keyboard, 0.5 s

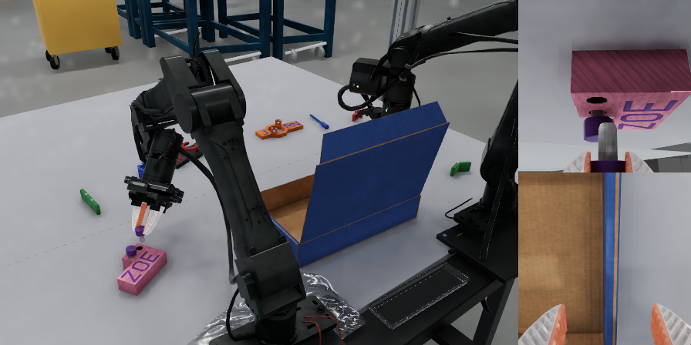R 289 514 931, 0 100 2, 85 -1 52, 45. L -227 555 726, -25 73 -64, 92 -2 -39, 18. Camera 625, 0 51 86, 100 0 0

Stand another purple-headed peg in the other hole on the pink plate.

L> x14
